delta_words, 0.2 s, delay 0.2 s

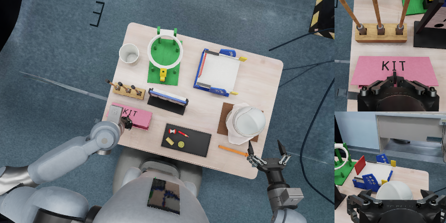R 354 862 -65, -2 57 82, 100 1 1, 103. L -181 1049 18, 7 98 20, 97 -2 -25, 7. Camera 1138, 0 100 5, 100 0 0

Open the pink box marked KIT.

L right 4 up 14 away 26 tipnear 14 cw 1 tipleft 4 close 7
